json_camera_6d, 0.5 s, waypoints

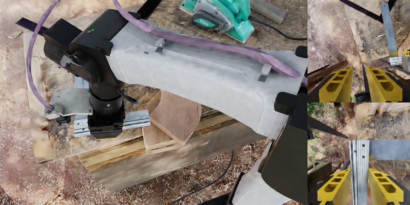R -106 42 491, -21 51 83, -17 -86 48, 36. L -313 -4 382, -6 3 100, 100 -3 6, 29. Camera 595, 1 -48 -87
{"right": {"position": [-0.106, 0.042, 0.491], "rotation": [-0.962, 0.040, -0.270, -0.171, -0.859, 0.482], "gripper": 0.036}, "left": {"position": [-0.313, -0.004, 0.382], "rotation": [-0.034, -0.999, 0.025, 0.998, -0.032, 0.061], "gripper": 0.029}}

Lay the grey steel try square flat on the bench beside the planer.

{"right": {"position": [0.077, -0.050, 0.496], "rotation": [-0.958, 0.052, -0.281, -0.185, -0.864, 0.469], "gripper": 0.000}, "left": {"position": [-0.225, -0.043, 0.498], "rotation": [0.504, -0.864, -0.019, 0.837, 0.494, -0.236], "gripper": 0.028}}
